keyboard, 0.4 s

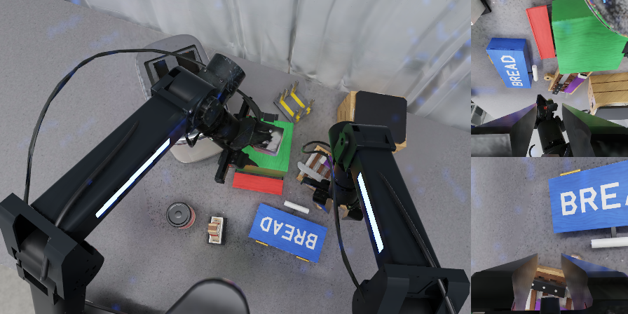R 228 706 58, 10 92 -39, -85 28 44, 30. L 41 599 162, 56 80 -22, 33 3 94, 31. Camera 797, 0 97 26, 100 0 0

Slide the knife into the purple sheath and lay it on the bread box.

R> d10 f3 w6 k2 q15 j3 L> x1
